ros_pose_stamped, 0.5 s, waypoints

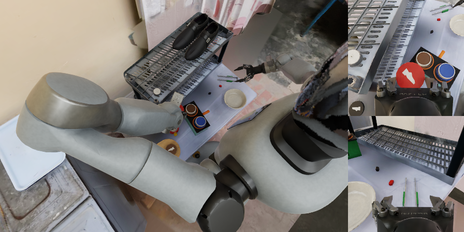R 359 -488 50, 55 60 -58, 74 -68 0, 86. L 339 41 257, 26 -36 -90, -88 -46 -7, 67. Camera 88 256 1091, 27 -21 -94, -62 -79 0
right_pose: {position: {x: 0.3587, y: -0.4875, z: 0.0504}, orientation: {x: -0.813, y: -0.357, z: -0.421, w: 0.186}}
right_gripper: {position: 0.0860}
left_pose: {position: {x: 0.3388, y: 0.0414, z: 0.2574}, orientation: {x: 0.829, y: -0.511, z: 0.211, w: 0.089}}
left_gripper: {position: 0.0669}

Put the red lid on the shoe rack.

right_gripper: {position: 0.0857}
left_pose: {position: {x: 0.3474, y: 0.0255, z: 0.3142}, orientation: {x: 0.828, y: -0.507, z: 0.224, w: 0.083}}
left_gripper: {position: 0.0558}
